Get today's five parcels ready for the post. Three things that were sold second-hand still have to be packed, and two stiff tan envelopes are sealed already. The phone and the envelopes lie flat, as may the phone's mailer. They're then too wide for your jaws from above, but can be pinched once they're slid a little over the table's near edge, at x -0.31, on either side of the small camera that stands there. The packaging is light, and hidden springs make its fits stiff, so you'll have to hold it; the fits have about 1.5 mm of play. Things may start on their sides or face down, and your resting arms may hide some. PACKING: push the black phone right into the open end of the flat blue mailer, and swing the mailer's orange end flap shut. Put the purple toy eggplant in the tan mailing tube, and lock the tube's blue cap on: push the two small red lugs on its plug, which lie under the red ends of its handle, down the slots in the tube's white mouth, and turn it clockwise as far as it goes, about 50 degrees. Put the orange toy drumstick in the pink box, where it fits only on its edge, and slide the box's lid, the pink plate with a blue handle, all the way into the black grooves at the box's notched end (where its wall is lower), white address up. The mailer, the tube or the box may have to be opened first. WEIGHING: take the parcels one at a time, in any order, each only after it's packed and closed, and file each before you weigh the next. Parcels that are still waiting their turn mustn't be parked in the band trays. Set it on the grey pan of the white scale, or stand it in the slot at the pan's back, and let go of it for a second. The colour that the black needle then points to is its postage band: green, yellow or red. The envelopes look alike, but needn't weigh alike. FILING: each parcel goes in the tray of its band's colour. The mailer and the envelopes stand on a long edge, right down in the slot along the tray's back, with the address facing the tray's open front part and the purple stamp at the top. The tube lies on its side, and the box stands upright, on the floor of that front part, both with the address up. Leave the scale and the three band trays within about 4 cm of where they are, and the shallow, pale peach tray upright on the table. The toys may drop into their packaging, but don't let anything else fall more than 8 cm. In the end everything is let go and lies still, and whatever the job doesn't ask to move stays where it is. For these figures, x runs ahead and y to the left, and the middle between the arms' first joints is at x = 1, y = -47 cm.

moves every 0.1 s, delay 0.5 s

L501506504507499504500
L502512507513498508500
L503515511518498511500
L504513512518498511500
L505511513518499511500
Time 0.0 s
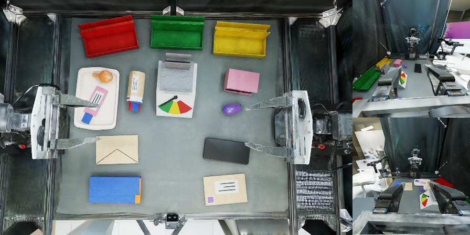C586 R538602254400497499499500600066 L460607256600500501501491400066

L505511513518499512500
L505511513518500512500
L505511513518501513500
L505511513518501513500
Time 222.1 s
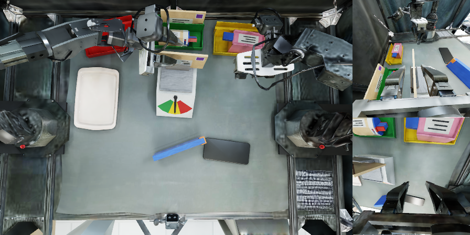C586 R555645293487599505599512506045 L507632305590544496494502400046

R500504499
R500504499
R500503500
R500503499
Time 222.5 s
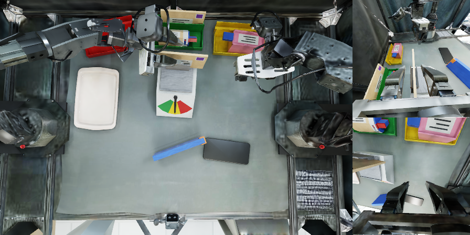C586 R555645292487599506599512508045 L507632305590544496494502400046

R501502500
hold
hold
hold
hold
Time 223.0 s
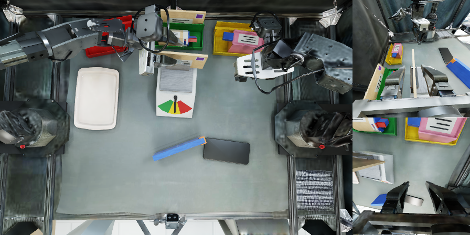C586 R555646292487599506599512509045 L507632305590544496494502400046

hold
R492484502501492500500 L488484501
R484467506503485500500 L477469501
R479461507503482501500 L479463489499501501500
R478463507504483502500 L486467479497502504500
R482470506503486502500 L493476473498503505500
R482472505503486502500 L499482466498503507500
R481473506503485502500 L502485463497501509500
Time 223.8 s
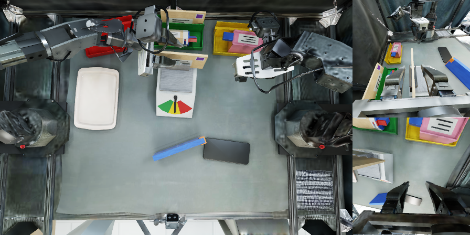C586 R554644292488599505598511515045 L506631304589544494493500400046

R481474505503486502500 L504487464496500510500
R481476505503486502500 L502490464498499510500
R481477506503485503500 L500494464499497511500
R482480505503487503500 L500495467500497510500
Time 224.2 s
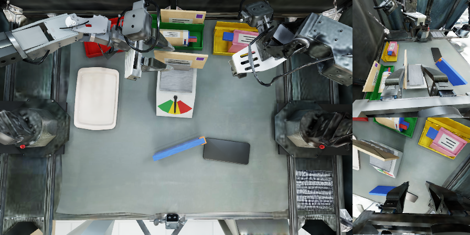C586 R548633294487599506593510536045 L500623296586550490493493401046

R482482505503487503500 L499499467501496509500
R482483504503486502500 L497501468502494509500
R482483504502486502500 L497502468503493508500
R482485504502486503500 L496505468505493507505
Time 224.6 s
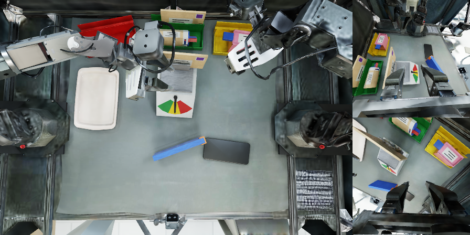C586 R543626296485599506584509553045 L500623282577562486496483401046

R482487504503487503500 L495509469505493506505
R482487504503487503500 L494511469506493506500
R486489502502491503500 L496507480505496503500
R487492503502491503500 L495510481506496502500
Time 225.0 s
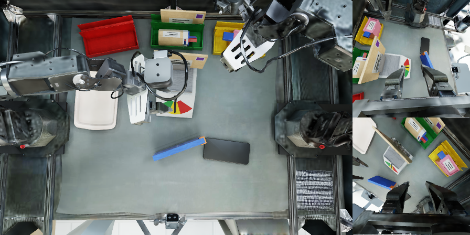C586 R537621298483598506573508567045 L498627269567573490507480402046

R485492504502489503500 L493517480506494502500
R483492504503487503500 L491521472507494502500
R487492502502491503500 L496514480506498501500
R486494501502491503500 L495517482506498500500
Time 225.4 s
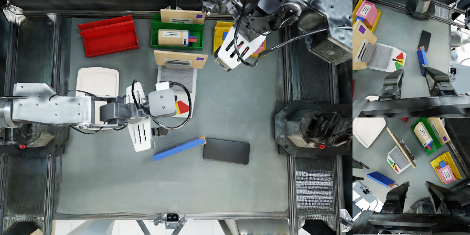C586 R532619299481598506561507579045 L496631257560580498519484403050

R484495503502488503500 L494521481506496499500
R482496504503486503500 L491526473508497499500
R486495503502491503500 L495518479507500499500
R486497502502492504500 L496517482506501497500
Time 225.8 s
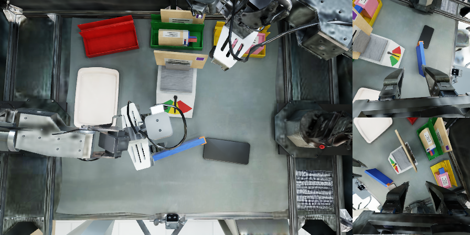C586 R528619301480598505550505587045 L493637248557582507527489404050

R486498502502491504500 L495519485506499497500
R485498503502491504500 L494520482506500497500
R487497502502492504500 L495517483505501497500
R489495501502494503500 L496514489505501498500
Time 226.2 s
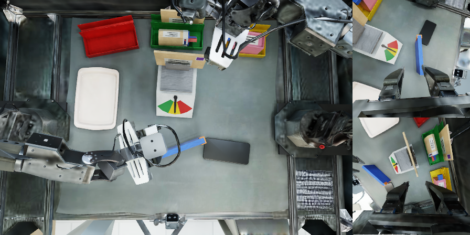C586 R524620302480598504537504593045 L490644240556582514533494406050

R488496501501493503500 L499508494504501498500
R488497502502493504500 L501504498503502499500
R488498501501493504500 L501502501
R489497501501494504500 L502501502
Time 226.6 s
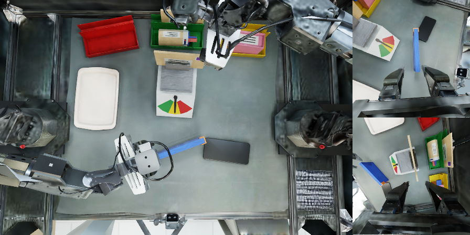C586 R521622303478598503526502597045 L487650234558579520536497407050

R490497501501495503500 L502501501
R490497502502495503500 L502500500
R490496502502495504500 L501501500
R492494500501497504500
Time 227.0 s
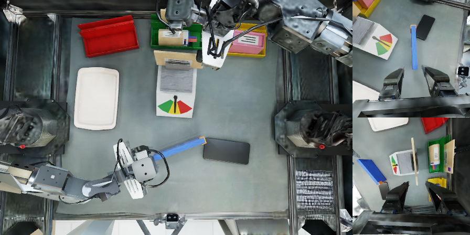C586 R518624304478597503517501599045 L486653232559577522536499407050

R494492500501499503500
R495491499
R496490499501500503500
R497491499
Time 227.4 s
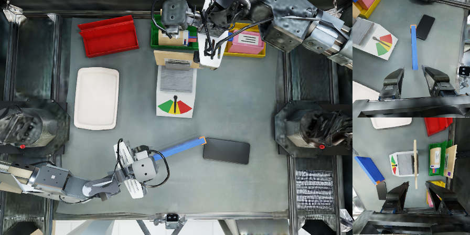C586 R516626304477597502510500600045 L487653232560577522535500406050

R497490499500500503500
R497491499
R498492499
R499495500
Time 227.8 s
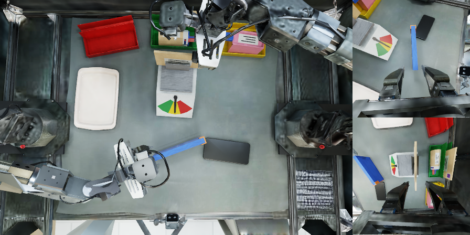C586 R515627305477597502508500600045 L487653232560577522535500406050

R500496499
R501496499
R501498500
hold
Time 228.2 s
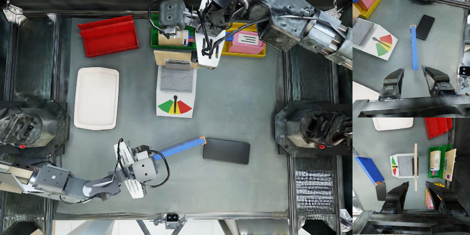C586 R514626305475597502508500600045 L487653232560577522535500406050

hold
hold
R496509500 L511508500
R491518500 L521516500
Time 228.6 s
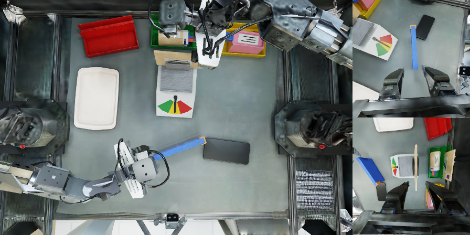C586 R514625304474597502508500600045 L487653232560577522535500406050

R490524500 L525518502
R492531498 L523517505
R494532499498499498500 L521516507
R494532499 L520516507
R497525499 L515507505
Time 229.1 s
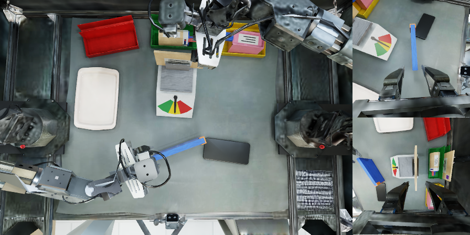C586 R513624305473596503508500600045 L488655231559577522534501406050

R500518498499500497500 L510500504
R501514498499500497500 L506496502
R501513498499500497500 L505495502
R501512499499500497460 L505495502499499498460
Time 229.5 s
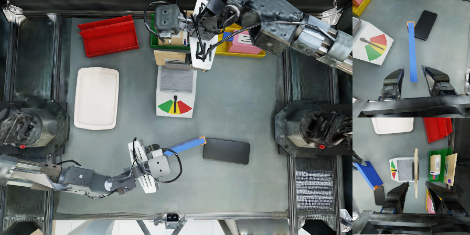C586 R510630305472596503507499600045 L494663233559578522534501406050

R502512499499500497460 L505495502499499498460
R502510499499500498470 L504496502500499498464
R501506499499500499490 L501498501500499499482
R500503500500500499495 L501498500500500499484
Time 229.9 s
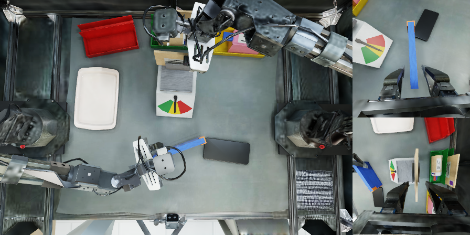C586 R509633305472596502507500600045 L496665233559578522534501406050

R500502500500500499495 L501498499500500499484
R500501500500500500495 L501498500500500499484
R500485500 L494492500500501500490
R500470500 L488485500500502500490
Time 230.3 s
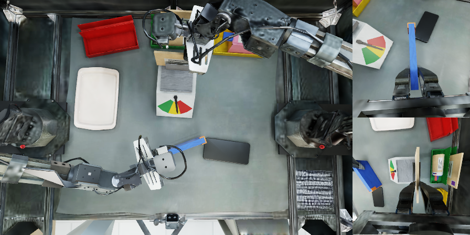C586 R510635304473596502507500600006 L497665234560577522535500406017

R500471501 L489484501
R498465501 L477490500500505500490
R498458501 L465497501500508500490
R497463501 L468499500500507500490
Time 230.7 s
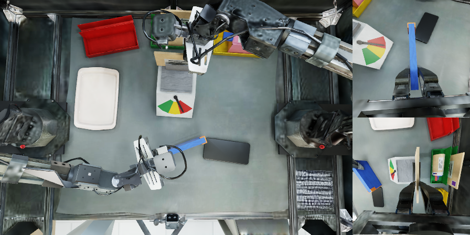C586 R510636304474597502507500600006 L498664234560577522535500406017

R509468506 L466500499500508500490
R520469511 L461501501500508500490
R520470513501501503495 L468501500500507500490
R526476518502501504495 L471501499500506500490
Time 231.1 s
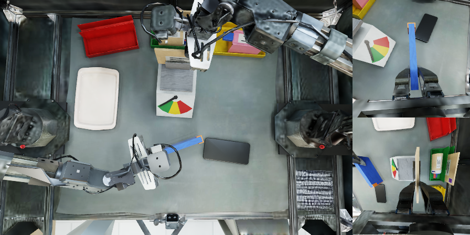C586 R510628304476597501507501600006 L493660235561576521532500405017

R530484520502500504495 L470503499500507501490
R537490524502501503495 L467503500500507501490
R529492521501502503495 L475503500501505501490
R527494520502502503495 L478505500501505501490
